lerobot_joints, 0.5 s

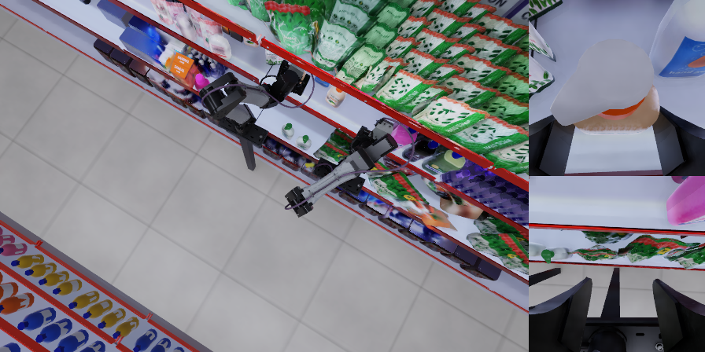R joints -29 18 32 -63 -19 -21, 129 -253 441, 70 -2 -71, -2 -100 1, 64. L joints -32 70 13 31 -25 -9, 293 124 389, 91 -8 -40, -10 -99 -4, 77. Camera -335 -48 1588, 15 8 -99, 46 -89 0
{"right_j1.pos": -29.4, "right_j2.pos": 17.9, "right_j3.pos": 31.8, "right_j4.pos": -62.9, "right_j5.pos": -19.4, "right_j6.pos": -21.5, "right_grip.pos": 74, "left_j1.pos": -31.7, "left_j2.pos": 69.5, "left_j3.pos": 12.9, "left_j4.pos": 30.6, "left_j5.pos": -24.9, "left_j6.pos": -9.1, "left_grip.pos": 88}

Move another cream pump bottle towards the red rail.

{"right_j1.pos": -29.4, "right_j2.pos": 17.9, "right_j3.pos": 31.8, "right_j4.pos": -62.9, "right_j5.pos": -19.4, "right_j6.pos": -21.5, "right_grip.pos": 74, "left_j1.pos": -34.3, "left_j2.pos": 79.2, "left_j3.pos": 14.9, "left_j4.pos": 41.1, "left_j5.pos": -29.1, "left_j6.pos": -11.4, "left_grip.pos": 72}
